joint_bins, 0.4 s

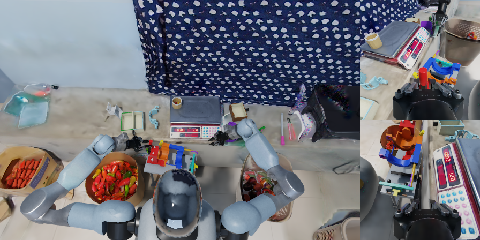R joints -5 38 -28 81 16 -13 -70, 515 -175 79, 5 59 -81, 100 2 8, 24. L joints 22 -10 14 -113 -48 25 40, 446 186 178, 35 -65 -67, -91 -39 -10, 23. Camera -88 -12 1334, 52 2 -85, 4 -100 0

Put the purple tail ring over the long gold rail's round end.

163 137 105 121 83 113 100 63 161 170 147 105 140 38 71 55
